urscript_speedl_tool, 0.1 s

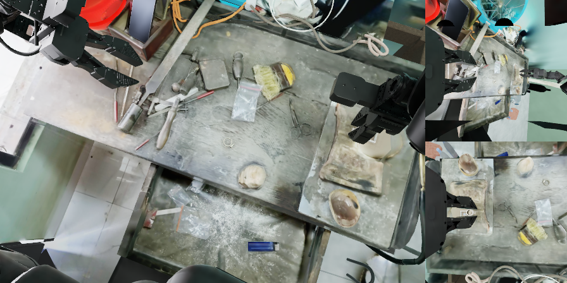R 335 766 209, 0 100 1, 34 -1 94, 21. L -165 658 303, 67 74 -10, -15 0 -99, 37. Camera 828, 0 97 23, 100 0 0

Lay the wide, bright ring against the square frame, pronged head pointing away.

speedl(in_tool([0.000, 0.011, 0.026, 0.00, 0.00, 0.00]), a=5) # right
rq_move(230) # right
speedl(in_tool([-0.038, 0.000, -0.043, 0.02, -0.02, -0.04]), a=5) # left
rq_move(165) # left
